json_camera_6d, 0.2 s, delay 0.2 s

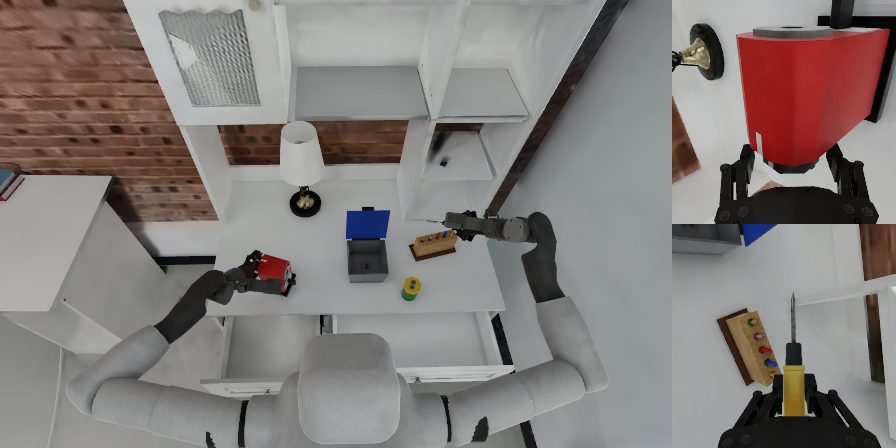R 368 2 1136, -34 -7 94, 12 -99 -3, 20. L -259 134 1220, 21 -15 97, -23 95 20, 67. Camera 1195, 1 -57 -82
{"right": {"position": [0.368, 0.002, 1.136], "rotation": [-0.934, -0.099, -0.344, 0.116, -0.993, -0.028], "gripper": 0.020}, "left": {"position": [-0.259, 0.134, 1.220], "rotation": [0.951, 0.260, -0.168, -0.226, 0.954, 0.197], "gripper": 0.067}}

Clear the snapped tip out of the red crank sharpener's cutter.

{"right": {"position": [0.368, 0.002, 1.136], "rotation": [-0.934, -0.100, -0.344, 0.117, -0.993, -0.029], "gripper": 0.000}, "left": {"position": [-0.256, 0.133, 1.230], "rotation": [0.949, 0.265, -0.172, -0.230, 0.953, 0.198], "gripper": 0.028}}
